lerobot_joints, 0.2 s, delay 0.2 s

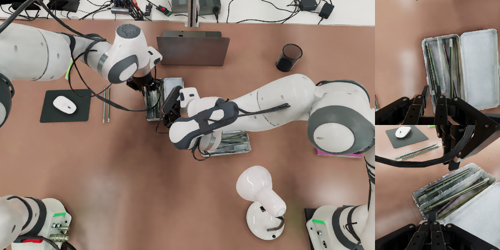R joints 34 53 31 -104 39 199 -62, 422 116 36, 30 61 -74, 91 -43 1, 1. L joints -25 25 -9 -116 7 141 -38, 502 192 82, 1 -1 -100, -1 -100 1, 18. Camera -23 14 965, 39 0 -92, 3 -100 1
{"right_j1.pos": 33.9, "right_j2.pos": 52.8, "right_j3.pos": 31.5, "right_j4.pos": -104.2, "right_j5.pos": 39.3, "right_j6.pos": 199.2, "right_j7.pos": -62.4, "right_grip.pos": 1, "left_j1.pos": -25.4, "left_j2.pos": 25.4, "left_j3.pos": -9.0, "left_j4.pos": -116.2, "left_j5.pos": 6.7, "left_j6.pos": 141.2, "left_j7.pos": -38.1, "left_grip.pos": 20}

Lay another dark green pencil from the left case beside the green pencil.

{"right_j1.pos": 33.8, "right_j2.pos": 52.3, "right_j3.pos": 31.5, "right_j4.pos": -105.3, "right_j5.pos": 39.8, "right_j6.pos": 198.8, "right_j7.pos": -62.3, "right_grip.pos": 0, "left_j1.pos": -25.6, "left_j2.pos": 28.4, "left_j3.pos": -9.0, "left_j4.pos": -113.3, "left_j5.pos": 9.5, "left_j6.pos": 141.8, "left_j7.pos": -41.3, "left_grip.pos": 21}
